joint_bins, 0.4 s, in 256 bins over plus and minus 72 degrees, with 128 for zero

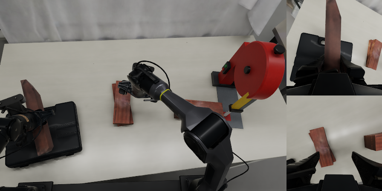R joints 37 114 -88 -11 63 57, 359 -83 130, 20 -7 -98, -28 -96 1, 99. L joints -4 68 -33 3 34 -28, 254 291 142, 44 1 -90, 33 -93 15, 40. Camera -9 -7 869, 44 -11 -89, -5 -99 10

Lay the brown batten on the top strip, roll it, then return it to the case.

134 139 112 130 131 119 254 123 133 136 141 120 120 50
